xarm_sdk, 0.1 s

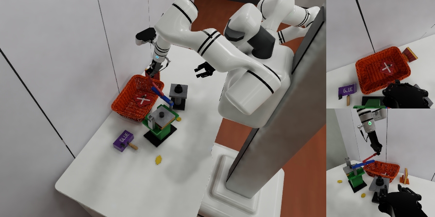R 228 -186 192, 79 45 -42, 50 -87 0, 39. L 415 -31 232, 32 -12 -94, -36 -93 0, 0. Camera 59 662 912, 25 -59 -77, -92 -39 0
right.set_servo_cartesian([227.8, -185.9, 192.1, 179.6, -65.2, 30.2])
right.set_gripper_position(539)
left.set_servo_cartesian([414.7, -30.6, 231.9, -179.8, -19.8, -21.2])
left.set_gripper_position(0)

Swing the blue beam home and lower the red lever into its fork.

right.set_servo_cartesian([227.8, -185.8, 192.1, 179.4, -65.3, 30.5])
right.set_gripper_position(538)
left.set_servo_cartesian([420.1, -21.0, 229.9, -179.7, -19.8, -21.1])
